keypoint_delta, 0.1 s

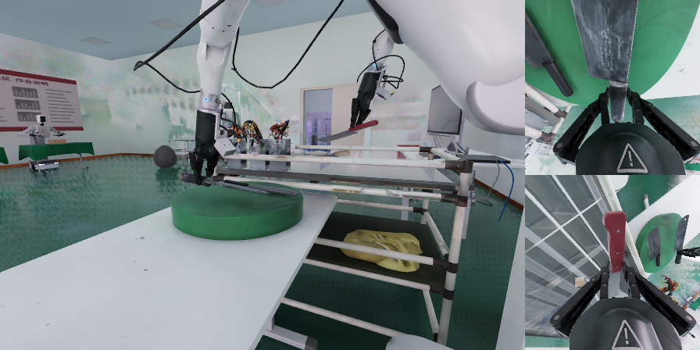R 405 0 1094, -35 91 -21, -76 -41 -50, 28. L -207 172 826, -19 96 22, -60 7 -80, 38. Camera 306, 0 19 98, 100 2 0

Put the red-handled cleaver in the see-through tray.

R527514511475490503516513533 L502508503523498529476503468
